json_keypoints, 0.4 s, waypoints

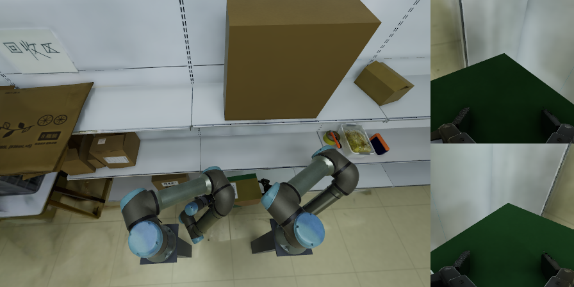R 387 -298 346, 47 58 -67, -78 -8 -62, 88. L 356 25 344, 52 -56 -65, 81 7 58, 88. Camera -87 43 1757, 53 -2 -85, -5 -100 -1
{"right": {"points": [330.1, -367.5, 425.6, 429.0, -294.4, 379.0, 345.1, -302.5, 312.2]}, "left": {"points": [294.0, 91.7, 421.2, 399.7, 28.4, 375.0, 312.8, 20.6, 312.1]}}

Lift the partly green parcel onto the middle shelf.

{"right": {"points": [311.5, -380.3, 443.7, 411.1, -307.8, 397.8, 327.0, -314.4, 331.0]}, "left": {"points": [283.5, 75.5, 440.7, 388.5, 9.5, 396.8, 302.1, 2.2, 333.1]}}
